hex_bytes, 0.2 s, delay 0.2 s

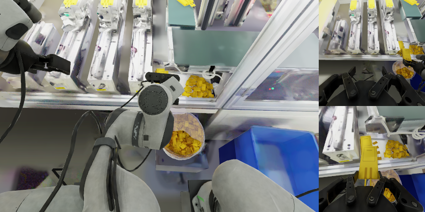R 27 594 357, 10 85 52, 99 -3 -14, 68. L -296 338 295, -2 89 46, 100 3 -1, 88. Camera 719, 2 88 48, 100 -2 0

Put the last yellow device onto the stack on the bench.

87681287B82C8267BA611800800800800800800000
